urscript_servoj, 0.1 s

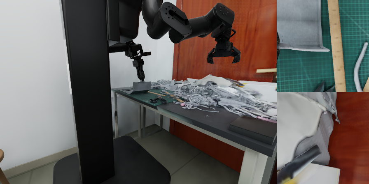R joints 6 -8 -18 -116 10 46 41, 492 -329 233, 79 23 -57, 27 -96 -1, 95. L joints 26 19 -18 -132 74 67 72, 179 105 124, 25 -3 -97, -7 -100 1, 8. Camera -368 -639 213, 56 81 -20, 82 -57 0
servoj([0.1125, -0.1385, -0.3088, -2.0183, 0.1798, 0.8092, 0.7109]) # right
rq_move(0) # right
servoj([0.4518, 0.3275, -0.3226, -2.3015, 1.2914, 1.1658, 1.2616]) # left
rq_move(233) # left

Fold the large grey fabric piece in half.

servoj([0.4880, 0.4030, -0.1995, -2.3556, 1.3861, 1.1972, 1.2453]) # left
rq_move(255) # left
